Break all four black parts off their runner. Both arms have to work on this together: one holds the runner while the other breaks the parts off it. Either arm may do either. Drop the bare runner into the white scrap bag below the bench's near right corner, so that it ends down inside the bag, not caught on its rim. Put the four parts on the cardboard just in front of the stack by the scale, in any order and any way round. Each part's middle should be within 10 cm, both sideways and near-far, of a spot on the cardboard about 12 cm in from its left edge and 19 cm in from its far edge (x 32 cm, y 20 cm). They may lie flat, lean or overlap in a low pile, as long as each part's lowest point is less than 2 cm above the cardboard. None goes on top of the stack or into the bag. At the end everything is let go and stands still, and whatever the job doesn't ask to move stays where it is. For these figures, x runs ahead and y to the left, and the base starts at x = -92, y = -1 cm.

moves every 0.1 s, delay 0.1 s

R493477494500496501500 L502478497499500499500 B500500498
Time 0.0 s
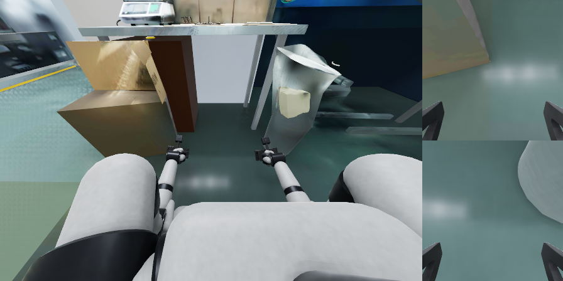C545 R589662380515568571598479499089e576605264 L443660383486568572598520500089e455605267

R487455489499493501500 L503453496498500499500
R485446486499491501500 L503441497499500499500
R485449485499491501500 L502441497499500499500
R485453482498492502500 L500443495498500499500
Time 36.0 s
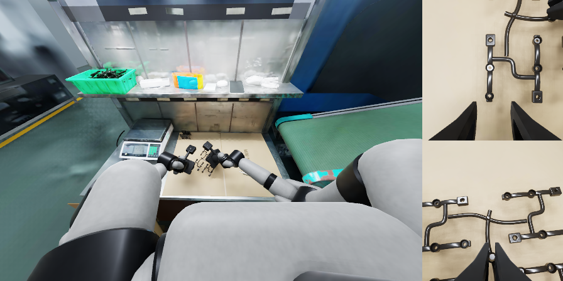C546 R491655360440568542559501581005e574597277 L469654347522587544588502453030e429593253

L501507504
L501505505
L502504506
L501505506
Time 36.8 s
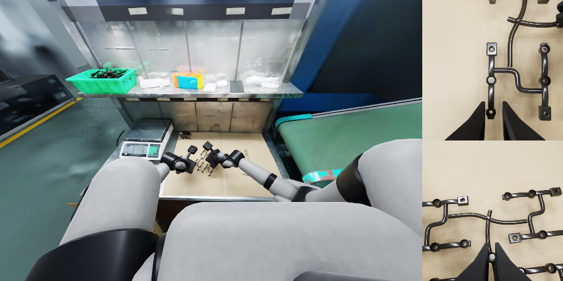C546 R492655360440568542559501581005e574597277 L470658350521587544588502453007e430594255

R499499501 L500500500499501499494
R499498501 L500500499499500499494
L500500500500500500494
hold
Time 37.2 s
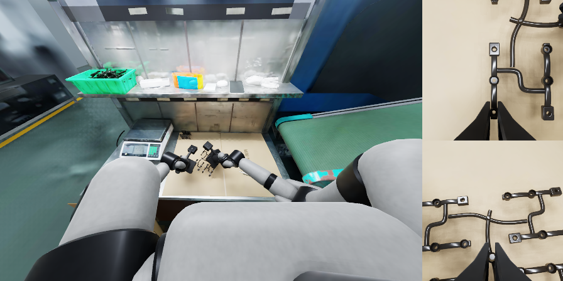C546 R492655360440568543559501581005e574597277 L470658350522587544588502452007e430593256

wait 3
L500499499497500495494
L501498499495500491494
L502495499493500488494
L502494499493500487494
L503492499494500488494
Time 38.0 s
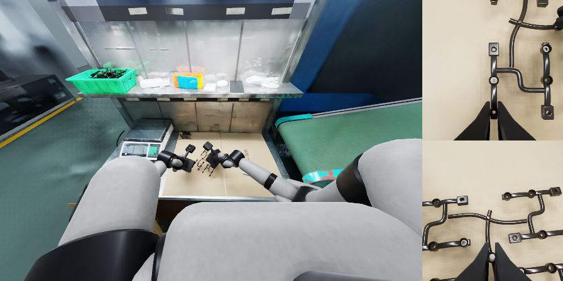C546 R492655360441568542559501581005e574597277 L470657350534586538587486453007e429592257

L503492499495501490494
L498494497497500496494
L490495498500499502494
L490496497502499504494
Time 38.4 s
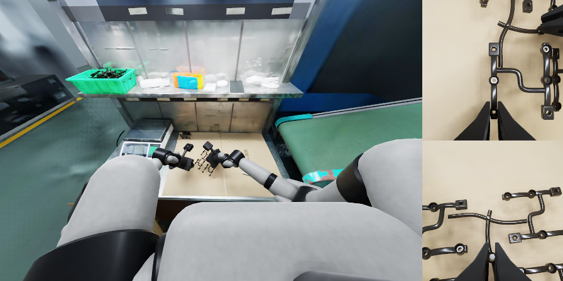C546 R492655360440568542559501581005e574597277 L471656349541585534585477453007e428591257

L492496495502500504494
L492497496501499503494
L493497500
L496497501
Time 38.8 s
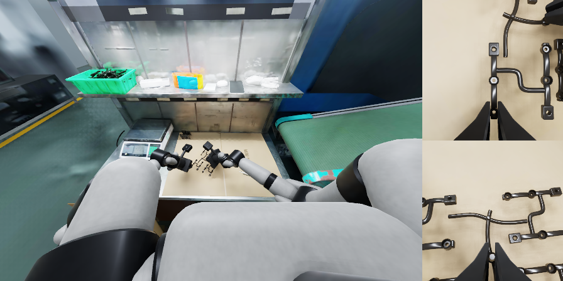C546 R492655360440568542559501581005e574597277 L469655347539585535586480453007e427591255

L497497501
L497497501
L497497501
L497498500
hold
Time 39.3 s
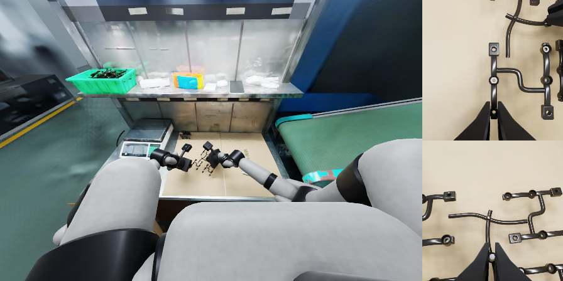C546 R492655360440568542559501581005e574597277 L468655348538585535586481453007e427591255

hold
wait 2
L494497514503499505494
L488494528505497509494
L488491534507496510494
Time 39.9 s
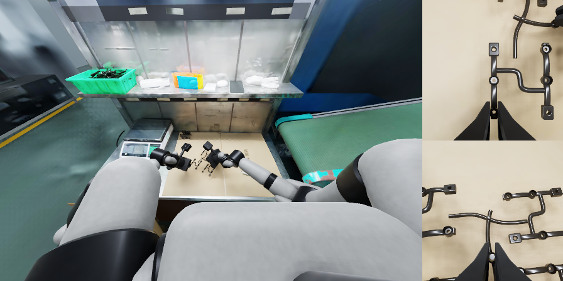C546 R492655360440568542559501581005e574597277 L465654352532586539588488455007e428591257

L490494534506495508494
L490500533504494506494
L489501534504493505494
L489501535503491502494
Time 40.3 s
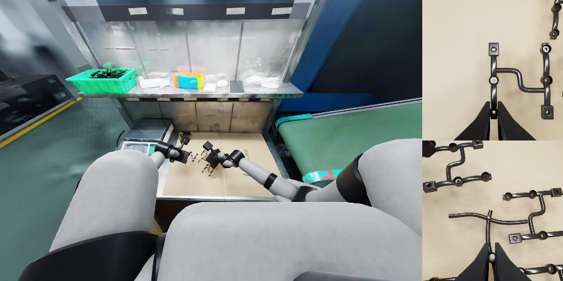C546 R492655360440568542559501581005e574597277 L458654365518587547593500463007e433592265

L491504535503490499494
L490504535503490499494
L492500525503493500494
L493499525503494500494
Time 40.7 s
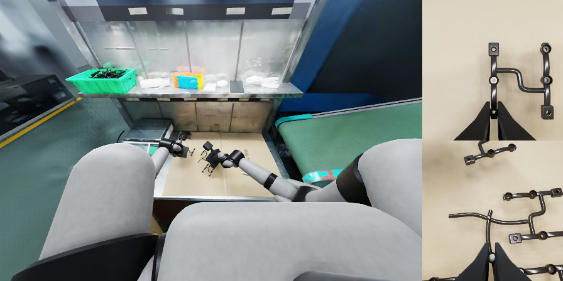C546 R492655360440568542559501581005e574597277 L454657376512586550597501476007e440592274

L491505525502493499494
L491505525502493499494
L495501522502495499494
L500498514502498499494
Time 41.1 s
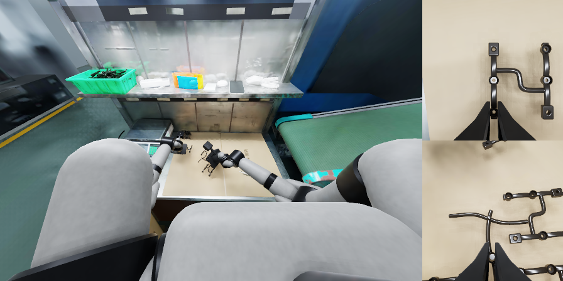C546 R492655360440568542559501581005e574597277 L450660384507585552599501486007e445591280

L500500511
L499504509501499500494
L499505509
L502502509
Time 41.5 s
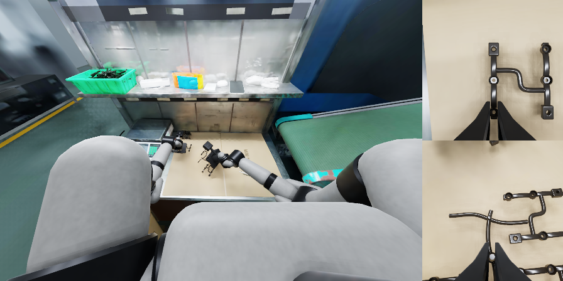C546 R492655360440568542559501581005e574597277 L449662387506585553599501488007e447590283

L501501509
L501502508501500499494
L500502508
L502500507
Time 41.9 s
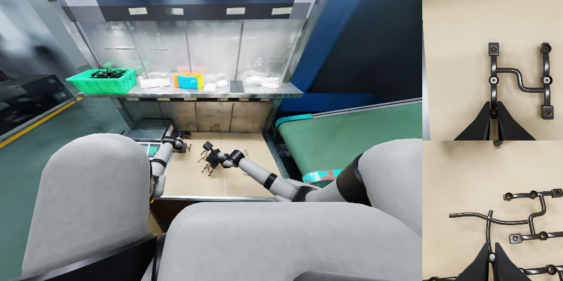C546 R492655360440568542559501581005e574597277 L448664389505585553599501489007e449588286

L503498505501500499524
L503497504502500499524
L502498503501501500518
L501498502
